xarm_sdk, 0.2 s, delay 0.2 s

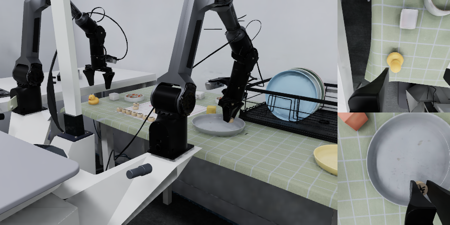R 346 -298 47, 5 20 -98, 99 -17 1, 23. L 324 301 91, 0 0 -100, -4 -100 0, 99. Camera -567 -676 372, 79 54 -30, 57 -82 0
right.set_servo_cartesian([346.1, -297.5, 46.9, 179.3, -12.0, 80.2])
right.set_gripper_position(198)
left.set_servo_cartesian([323.6, 300.9, 90.8, -179.8, 0.0, -2.0])
left.set_gripper_position(846)

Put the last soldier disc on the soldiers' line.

right.set_servo_cartesian([354.4, -238.2, 59.2, 178.9, -12.3, 81.9])
right.set_gripper_position(139)
left.set_servo_cartesian([323.6, 301.0, 90.9, -179.8, 0.0, -2.0])
